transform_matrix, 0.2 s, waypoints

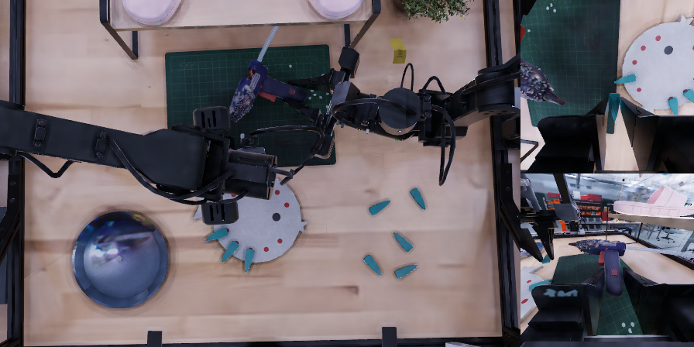R 63 -59 77, 32 92 -22, 95 -33 3, 26. L -53 54 64, 8 -16 -98, -99 -7 -7, 15. Camera -115 -5 844, 6 0 -100, -2 -100 0
right matrix: 0.042 0.945 0.324 0.063 0.213 -0.325 0.921 -0.059 0.976 0.030 -0.215 0.077; gripper: 0.026
left matrix: 0.056 -0.995 0.083 -0.053 -0.986 -0.068 -0.155 0.054 0.160 -0.073 -0.984 0.064; gripper: 0.015

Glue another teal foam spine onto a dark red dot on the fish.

right matrix: 0.043 0.948 0.315 0.063 0.209 -0.317 0.925 -0.059 0.977 0.027 -0.212 0.076; gripper: 0.000
left matrix: -0.518 -0.854 -0.039 -0.083 -0.847 0.519 -0.117 0.051 0.120 -0.028 -0.992 0.042; gripper: 0.009
